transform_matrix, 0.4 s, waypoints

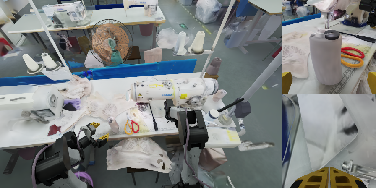R 389 -341 14, 11 -69 -71, -99 -10 -6, 0. L 335 190 99, 63 -77 -13, -77 -63 3, 90. Camera -52 -22 871, 64 -4 -77, -8 -100 -2
right matrix: 0.035 -0.993 0.113 0.389 -0.712 -0.104 -0.694 -0.341 0.701 -0.056 -0.711 0.014; gripper: 0.000
left matrix: 0.103 -0.772 0.627 0.335 -0.085 -0.635 -0.768 0.190 0.991 0.026 -0.131 0.099; gripper: 0.090

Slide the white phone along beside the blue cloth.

right matrix: 0.064 -0.989 0.130 0.390 -0.714 -0.136 -0.687 -0.341 0.697 -0.049 -0.715 0.012
